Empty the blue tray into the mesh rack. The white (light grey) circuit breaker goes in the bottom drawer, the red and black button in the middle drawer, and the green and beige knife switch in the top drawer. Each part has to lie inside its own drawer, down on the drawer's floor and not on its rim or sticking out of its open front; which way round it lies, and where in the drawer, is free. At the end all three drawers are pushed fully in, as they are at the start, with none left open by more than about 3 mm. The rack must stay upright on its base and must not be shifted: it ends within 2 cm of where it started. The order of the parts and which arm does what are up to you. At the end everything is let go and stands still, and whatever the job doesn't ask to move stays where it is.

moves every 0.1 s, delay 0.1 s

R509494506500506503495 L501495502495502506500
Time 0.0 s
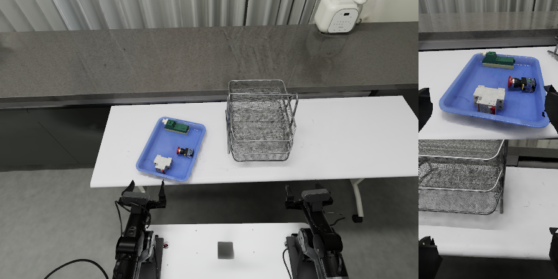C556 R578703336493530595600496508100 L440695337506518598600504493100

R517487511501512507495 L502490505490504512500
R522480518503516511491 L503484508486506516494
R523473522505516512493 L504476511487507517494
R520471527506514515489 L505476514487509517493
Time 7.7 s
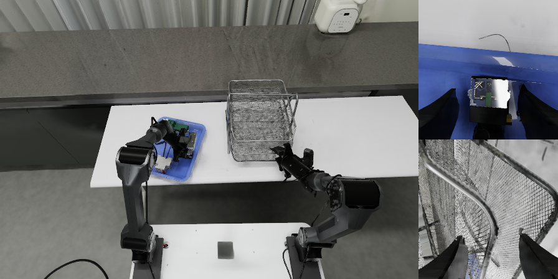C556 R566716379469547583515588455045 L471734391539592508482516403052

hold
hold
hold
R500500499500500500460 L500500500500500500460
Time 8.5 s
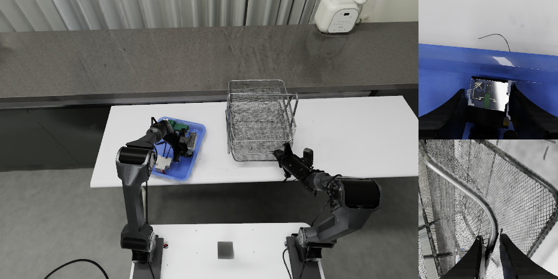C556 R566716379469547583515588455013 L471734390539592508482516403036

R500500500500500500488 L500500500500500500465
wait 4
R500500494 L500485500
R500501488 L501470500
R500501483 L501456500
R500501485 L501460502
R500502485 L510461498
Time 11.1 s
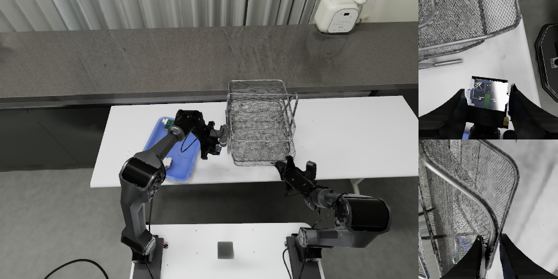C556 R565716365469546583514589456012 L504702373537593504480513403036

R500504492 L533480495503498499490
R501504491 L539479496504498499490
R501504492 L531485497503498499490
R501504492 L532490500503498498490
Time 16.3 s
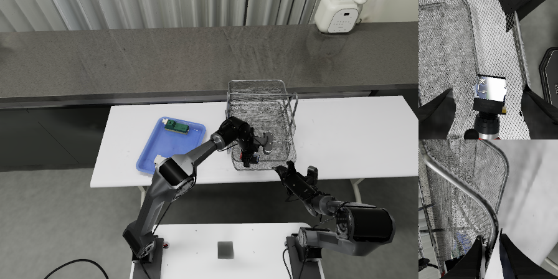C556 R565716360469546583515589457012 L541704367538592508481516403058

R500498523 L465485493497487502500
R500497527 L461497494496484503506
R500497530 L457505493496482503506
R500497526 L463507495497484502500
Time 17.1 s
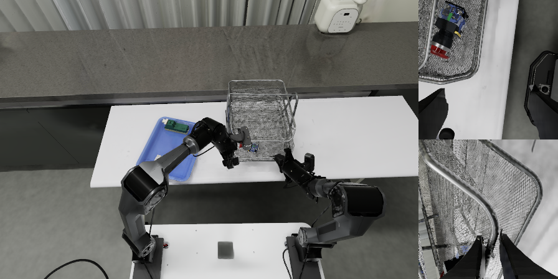C556 R565716374468546583515589456012 L517694363534593515514510402072

R501497518 L460515504497483502500
R501497514 L465515504497485502500
R501497513 L463517505497484503500
R500497512 L460519506497483503500
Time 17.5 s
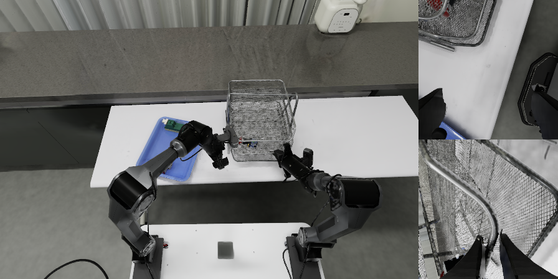C556 R565716379468546583516589456012 L506695363532593518531508405076

R501497511 L465518505497486503500
R501497507 L463519506496485503506
R501497505 L460520507496484503506
R501497504 L466519506496486503500
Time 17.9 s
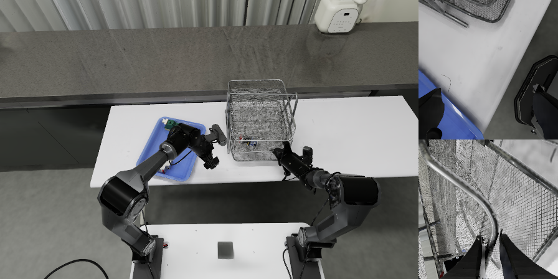C556 R565716381468546583516589456012 L496697364529593521544507411079

R501497504 L464520506496485503500
R501497504 L460521506495484503500
R501498504 L466520505495486503500
R501497503500501501539 L463521505495486503507
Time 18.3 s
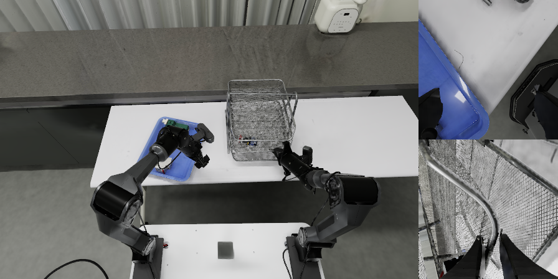C556 R565716381468547583516588456012 L484699366525594524561504421082

R501496502500501501539 L460522505495484503507
R500494502501501502529 L466521504495487503500
R497485505504501505509 L464522504495486503500
R496479507506501506500 L460522504494485503500
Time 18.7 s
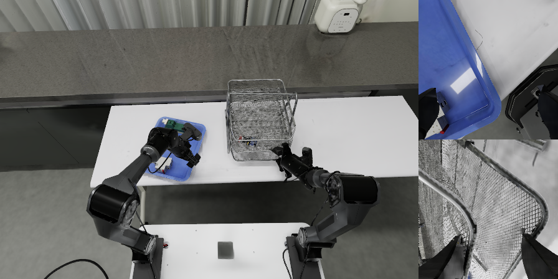C556 R566720380470553579520585451049 L474701367521594525572503430088

R496479507506501506500 L466521503495487503500
R499476497507501506500 L464521503494486503506
R502472488507501507500 L460522503494485503506
R501474488507502507500 L467521502494488503500
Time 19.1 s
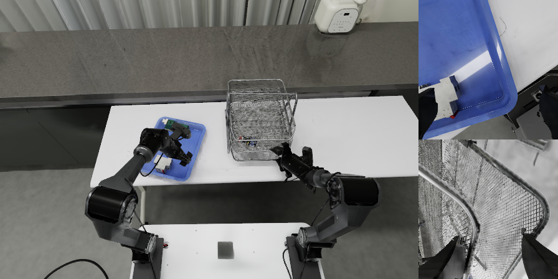C556 R567718379470553579521585451050 L463704369517595526583501444092

R504479483506501507500 L466522502494487503500
R506481481505500507500 L465523501493487503500
R506481482505500507500 L467523501493488502500
R504485485506497508486 L472523500493490502506
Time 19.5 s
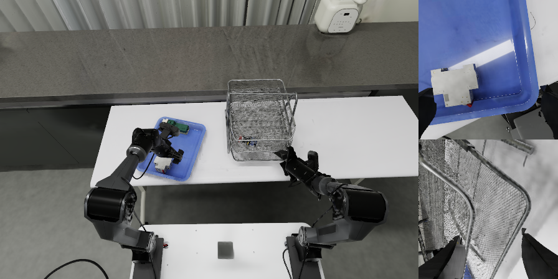C556 R570716373470553580522585452050 L454705371513595528590500457093

R504489488507496509486 L477523499493493502506
R504491490507495509493 L481523498493494502500
R502492492506495509500 L483522498493495502500
R500493493505496509500 L485522497493496502500
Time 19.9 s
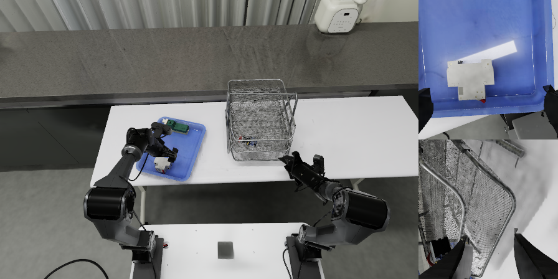C556 R573716368466550579523586455037 L448706372511595528594500465099

R499493494505497508500 L486521497493496502500
R499493495505497508500 L487521497493497502500
R499492496505498508500 L488521497493497502500
R499492496505498508500 L488521497493497502500
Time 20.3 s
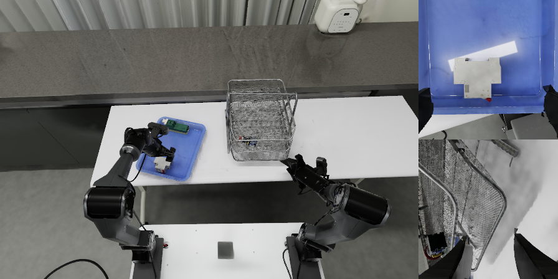C556 R575717366462549578525587457037 L445707372510596528595499469099

R497491496504499508500 L489521497493497502500
R496491498504499508500 L491520497493499503500
R494490500504500508500 L493519497494500503500
R494489501504501508500 L494519497494500502500
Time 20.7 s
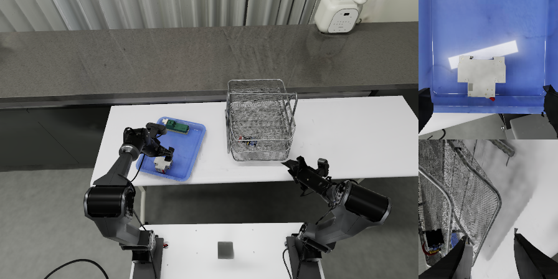C556 R576718364460549577526587458037 L443708372509596527596499472099

R495488501504501508500 L494518497494500502500
R495489501504502508500 L495518496494500502500
R495490502503502508500 L495515496495500502500
R497492502502501506500 L497509497497500501500
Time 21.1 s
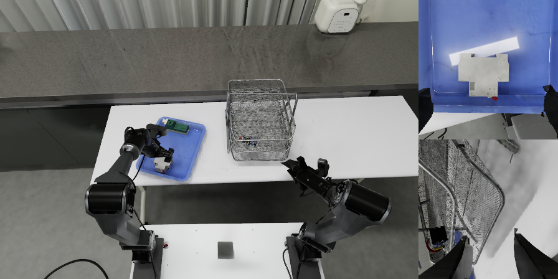C556 R575717364458546578523589460037 L443710372507597524596500471099

R499495502501501504500 L498505498
R500497501 L499502499
hold
hold
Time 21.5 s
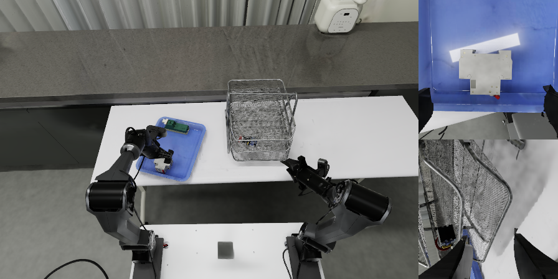C556 R574715364457543579519590461037 L442712372507597522596500472099

hold
R496509505499495498500 L500514505
R492519508497490497500 L500528509
R491521510497488496500 L501532511500499500500
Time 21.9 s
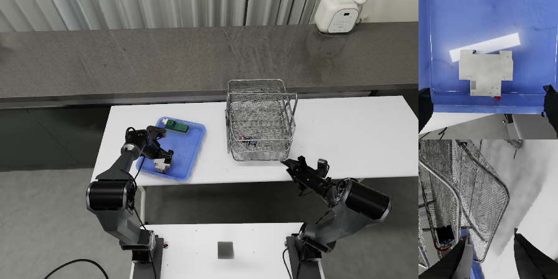C556 R574717365456545578519589459037 L442715372506597522596500472099

R487521515498487495500 L502532511
R485520516498487495500 L503529510
R485519516498488495500 L504526509
R488514515499492495500 L505521508
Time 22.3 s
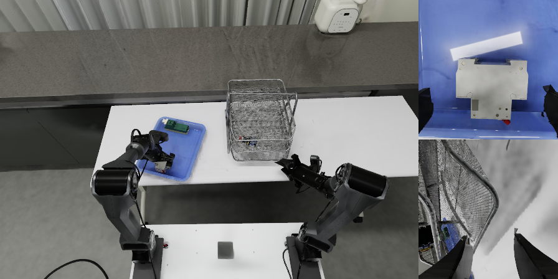C556 R571724369448548571524588458037 L441725375505598521596501473099

R490510514500495496500 L505516507
R492506513501497496500 L506513506
R494504512502499497500 L506510504
R496501509502499497500 L506506503
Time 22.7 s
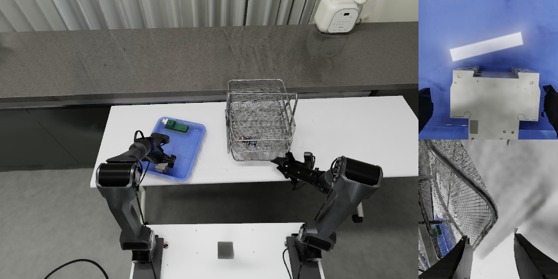C556 R567728373445550566528586458037 L441732377505598522596501473099

R496501509502499497500 L505504502
R496500509502498497500 L505504502
R495501509502498496500 L506504502
R495501509502498496500 L506504502
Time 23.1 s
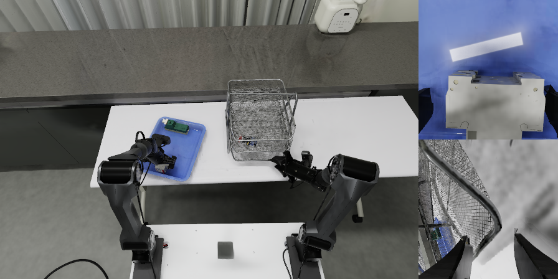C556 R566729376445550567527586457037 L441735378505597522596501473099

R496500507502498497500 L506502502
R499498505502499497500 L505500501
R500497504502498497500 L505498501
R500497503502498497500 L505497501
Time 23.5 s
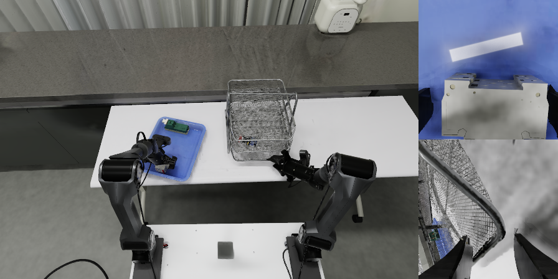C556 R564730377445551566528586457037 L441736378505597522596501473099

R499497503502498497500 L505497501
R499497502502498497500 L505497501
R499497502502498497500 L504497501
R500497501502499498500 L502498500
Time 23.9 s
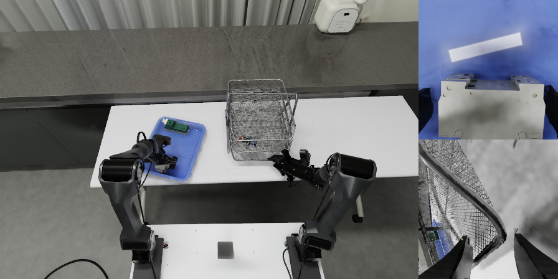C556 R565731377446551566529586457037 L442736378506597522596500473099

R500497501 L501498500
R500497500 L501498500
R500498500 L500498500
hold
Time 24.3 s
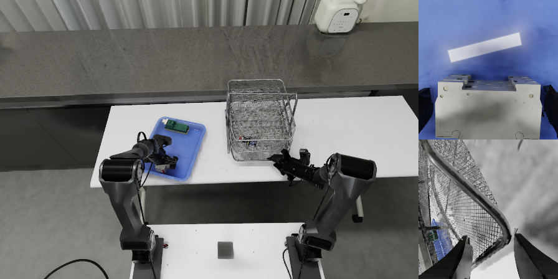C556 R565730378446551567530586459037 L442736378506597522596500473099

hold
hold
hold
hold
R499500500500500500464 L500500500500500500460
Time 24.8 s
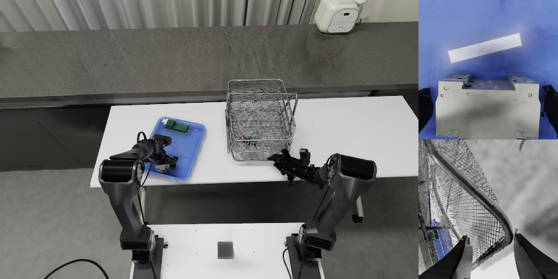C556 R565730378446551567530586459037 L443736378506597522596500473099

R499500500500500500464 L500500500500500500460
R500500500500500500479 L500500500500500500460
R500500500500500500487 L500500500500500500460
R500500500500500500487 L500500500500500500460
